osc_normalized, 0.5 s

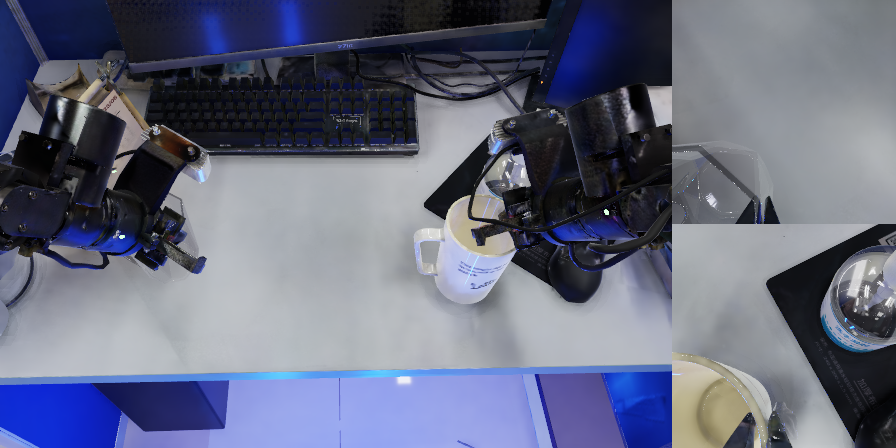R 300 -221 144, 53 21 -82, 27 -96 -6, 8. L 309 152 130, 44 -30 -85, -61 -79 -4, 4. Camera -41 -6 627, 58 -3 -81, -6 -100 0

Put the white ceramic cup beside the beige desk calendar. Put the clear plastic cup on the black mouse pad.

[0.095, 0.429, 0.008, -0.004, 0.008, 0.173, 1.00, -0.081, 0.082, 0.003, 0.000, 0.000, 0.000, 1.00]
